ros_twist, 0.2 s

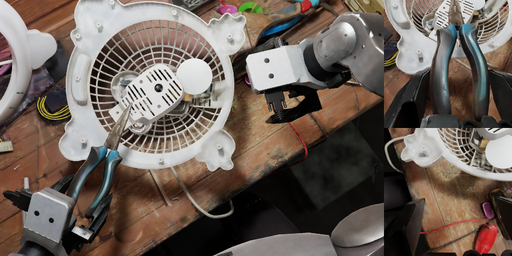R 225 -162 156, 8 47 -88, 99 -16 1, 68. L 202 116 137, 54 -65 -53, -76 -65 2, 55. Camera 87 9 782, 21 -9 -97, -39 -92 0

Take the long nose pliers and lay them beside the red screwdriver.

right_twist: {linear: {x: -0.038, y: 0.101, z: 0.053}, angular: {x: 0.04, y: 0.06, z: 0.21}}
right_gripper: {position: 0.068}
left_twist: {linear: {x: -0.005, y: -0.106, z: 0.014}, angular: {x: 0.02, y: 0.04, z: -0.66}}
left_gripper: {position: 0.038}
